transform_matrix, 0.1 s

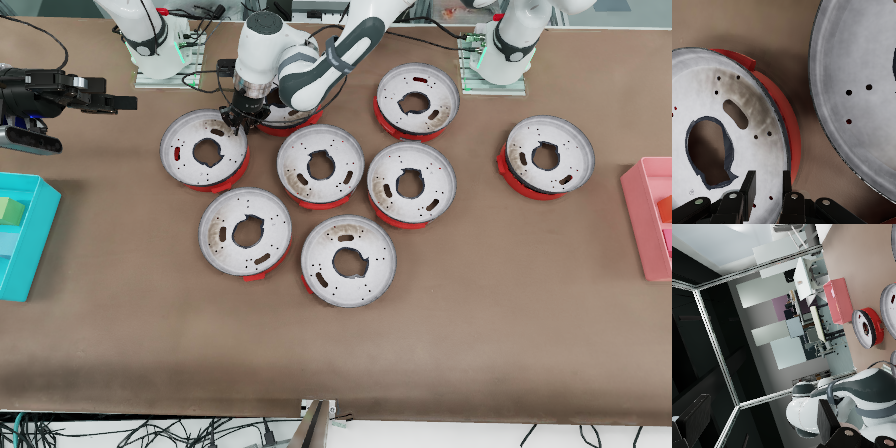R 483 -319 516, 1 100 1, -34 1 -94, 87. L 282 -238 99, 12 -33 -94, -34 87 -35, 25. Camera 881 24 1056, -33 0 -95, -1 100 0
right matrix: 0.940 -0.342 0.010 0.483 -0.007 0.012 1.000 -0.319 -0.342 -0.940 0.009 0.516; gripper: 0.087
left matrix: -0.934 -0.337 0.116 0.282 -0.356 0.874 -0.331 -0.238 0.010 -0.350 -0.937 0.099; gripper: 0.025

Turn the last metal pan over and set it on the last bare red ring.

right matrix: 0.939 -0.343 0.009 0.483 -0.006 0.010 1.000 -0.319 -0.343 -0.939 0.008 0.516; gripper: 0.088
left matrix: -0.845 -0.527 0.091 0.285 -0.530 0.803 -0.273 -0.157 0.071 -0.279 -0.958 0.166; gripper: 0.065
